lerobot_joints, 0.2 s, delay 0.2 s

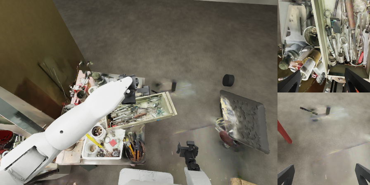R joints 18 -4 2 61 -2 12 -1, 368 -247 21, 81 -2 -59, 0 -100 4, 89. L joints 20 36 -41 -112 -72 54 99, 496 158 430, 25 11 -96, -95 -16 -26, 64. Torso joints -37. Base. Head 6 59. Camera 155 64 1059, 51 5 -86, 10 -100 -1
{"right_j1.pos": 18.2, "right_j2.pos": -3.6, "right_j3.pos": 1.9, "right_j4.pos": 60.7, "right_j5.pos": -2.4, "right_j6.pos": 11.6, "right_j7.pos": -1.4, "right_grip.pos": 99, "left_j1.pos": 19.5, "left_j2.pos": 36.3, "left_j3.pos": -40.5, "left_j4.pos": -112.3, "left_j5.pos": -71.8, "left_j6.pos": 54.2, "left_j7.pos": 99.0, "left_grip.pos": 71, "t1.pos": -36.6, "forward.pos": 0.0, "left.pos": 0.0, "turn_left.pos": 0.0, "pan.pos": 5.6, "tilt.pos": 58.8}

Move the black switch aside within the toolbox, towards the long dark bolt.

{"right_j1.pos": 18.2, "right_j2.pos": -3.6, "right_j3.pos": 1.9, "right_j4.pos": 60.7, "right_j5.pos": -2.4, "right_j6.pos": 11.6, "right_j7.pos": -1.4, "right_grip.pos": 99, "left_j1.pos": 16.9, "left_j2.pos": 29.9, "left_j3.pos": -37.4, "left_j4.pos": -104.7, "left_j5.pos": -71.2, "left_j6.pos": 52.4, "left_j7.pos": 98.9, "left_grip.pos": 56, "t1.pos": -36.6, "forward.pos": -0.2, "left.pos": 0.1, "turn_left.pos": 0.0, "pan.pos": 5.6, "tilt.pos": 58.8}
